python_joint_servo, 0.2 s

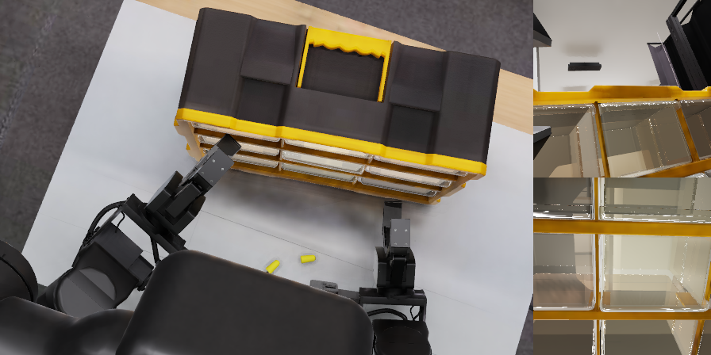R joints 11 -17 37 -64 72 14 -70, 310 -135 141, 89 29 34, -34 -5 94, 103. L joints 38 21 -17 -110 -100 9 47, 272 106 298, 81 -44 38, 45 7 -89, 66. Camera 110 -4 1248, 15 5 -99, 33 -94 0
right.servo_j([0.194, -0.290, 0.637, -1.116, 1.261, 0.243, -1.216])
right.gripper.move(0.103)
left.servo_j([0.662, 0.366, -0.305, -1.919, -1.747, 0.164, 0.828])
left.gripper.move(0.066)

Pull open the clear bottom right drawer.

right.servo_j([0.193, -0.293, 0.640, -1.117, 1.258, 0.245, -1.216])
right.gripper.move(0.104)
left.servo_j([0.662, 0.366, -0.307, -1.918, -1.746, 0.164, 0.829])
left.gripper.move(0.065)
